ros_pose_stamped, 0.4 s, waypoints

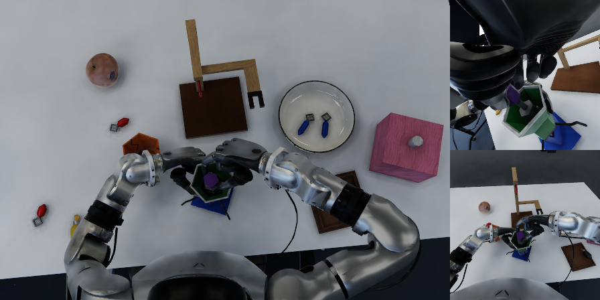R 219 -16 181, -45 54 -71, -75 -66 -2, 25, tips -12 -77 136, -11 -115 134, 0 -77 86, 15 -79 83, 27 -83 74. L 225 -5 91, -63 -59 -50, 68 -73 1, 53, tips -4 65 135, -6 132 132, 6 81 79, 21 84 75, 35 84 71. Camera 69 -38 956, 26 0 -97, -1 -100 0
right_pose: {position: {x: 0.2191, y: -0.0161, z: 0.1810}, orientation: {x: -0.845, y: 0.377, z: 0.341, w: 0.165}}
right_gripper: {position: 0.0249}
right_thumb: {thumb_x: -0.0120, thumb_y: -0.0771, thumb_z: 0.1361}
right_index: {index_x: -0.0114, index_y: -0.1145, index_z: 0.1343}
right_middle: {middle_x: 0.0003, middle_y: -0.0766, middle_z: 0.0860}
right_ring: {ring_x: 0.0151, ring_y: -0.0793, ring_z: 0.0826}
right_little: {little_x: 0.0271, little_y: -0.0831, little_z: 0.0738}
left_pose: {position: {x: 0.2253, y: -0.0046, z: 0.0905}, orientation: {x: 0.806, y: 0.314, z: -0.465, w: 0.187}}
left_gripper: {position: 0.0527}
left_thumb: {thumb_x: -0.0040, thumb_y: 0.0653, thumb_z: 0.1354}
left_index: {index_x: -0.0062, index_y: 0.1322, index_z: 0.1321}
left_middle: {middle_x: 0.0062, middle_y: 0.0806, middle_z: 0.0794}
left_ring: {ring_x: 0.0206, ring_y: 0.0835, ring_z: 0.0754}
left_little: {little_x: 0.0354, little_y: 0.0839, little_z: 0.0708}

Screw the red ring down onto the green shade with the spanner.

right_pose: {position: {x: 0.2211, y: -0.0161, z: 0.1770}, orientation: {x: -0.791, y: 0.475, z: 0.328, w: 0.202}}
right_gripper: {position: 0.0173}
left_pose: {position: {x: 0.2257, y: -0.0049, z: 0.0906}, orientation: {x: 0.808, y: 0.316, z: -0.462, w: 0.183}}
left_gripper: {position: 0.0433}
left_thumb: {thumb_x: -0.0041, thumb_y: 0.0651, thumb_z: 0.1354}
left_index: {index_x: -0.0061, index_y: 0.1319, index_z: 0.1322}
left_middle: {middle_x: 0.0061, middle_y: 0.0807, middle_z: 0.0792}
left_ring: {ring_x: 0.0206, ring_y: 0.0835, ring_z: 0.0755}
